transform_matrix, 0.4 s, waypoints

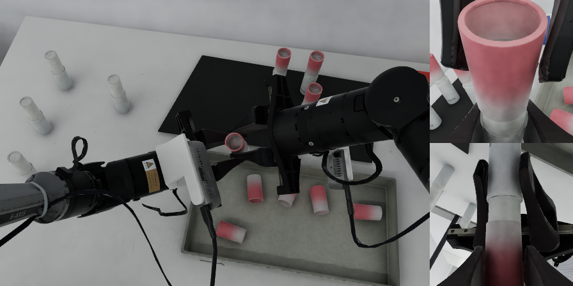R 359 -1 186, 8 71 -70, -90 -25 -35, 25. L 382 0 125, 52 -83 -20, -84 -46 -30, 23. Camera 91 -12 681, 47 8 -88, 17 -99 0
right matrix: 0.423 -0.902 0.079 0.359 -0.658 -0.246 0.712 -0.001 -0.623 -0.354 -0.698 0.186; gripper: 0.025
left matrix: -0.155 -0.838 0.523 0.382 -0.319 -0.458 -0.830 0.000 0.935 -0.296 -0.197 0.125; gripper: 0.023

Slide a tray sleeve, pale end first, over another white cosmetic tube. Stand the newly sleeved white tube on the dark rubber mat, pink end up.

right matrix: 0.413 -0.908 0.074 0.364 -0.660 -0.242 0.711 -0.002 -0.628 -0.343 -0.699 0.176; gripper: 0.022
left matrix: -0.156 -0.835 0.528 0.384 -0.318 -0.463 -0.827 0.002 0.935 -0.297 -0.193 0.126; gripper: 0.011
